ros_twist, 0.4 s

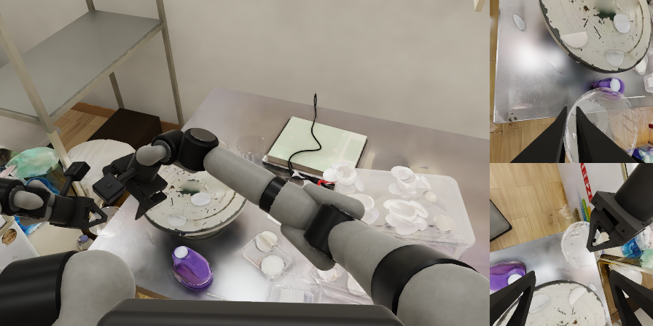R 425 285 278, -15 51 -84, 53 76 37, 80. L 444 367 197, 41 -46 -78, -32 -88 35, 9. Camera -92 -7 906, 71 5 -70, 4 -100 -3

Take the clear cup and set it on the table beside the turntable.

right_twist: {linear: {x: 0.002, y: -0.001, z: -0.001}, angular: {x: 0.00, y: 0.00, z: 0.00}}
right_gripper: {position: 0.080}
left_twist: {linear: {x: 0.111, y: 0.106, z: -0.089}, angular: {x: 0.04, y: -0.10, z: 0.39}}
left_gripper: {position: 0.000}
